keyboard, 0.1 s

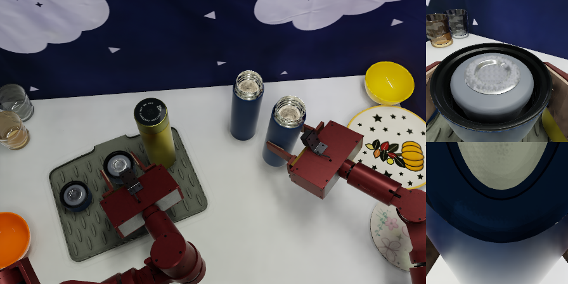R 145 818 399, -74 26 62, 64 0 77, 64. L -194 857 342, -54 32 78, 82 0 57, 64. Camera 962, 0 91 42, 100 0 0

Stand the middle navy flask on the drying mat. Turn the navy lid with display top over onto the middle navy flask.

R> x41 L> x41
